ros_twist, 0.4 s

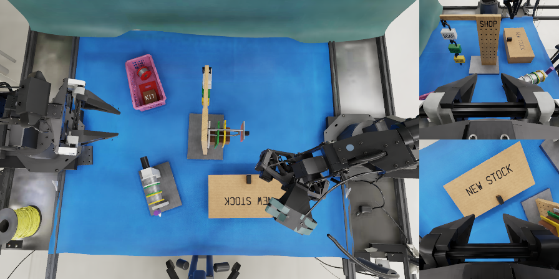R -120 -175 171, -19 23 -96, 44 89 13, 50. L 0 196 250, -1 -90 -44, -100 0 0, 42. Camera -132 -15 771, 19 0 -98, 2 -100 1

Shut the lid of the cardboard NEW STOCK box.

right_twist: {linear: {x: 0.028, y: -0.006, z: 0.052}, angular: {x: 0.36, y: 0.29, z: -0.53}}
right_gripper: {position: 0.050}
left_twist: {linear: {x: 0.000, y: 0.000, z: 0.000}, angular: {x: 0.00, y: 0.00, z: 0.00}}
left_gripper: {position: 0.042}
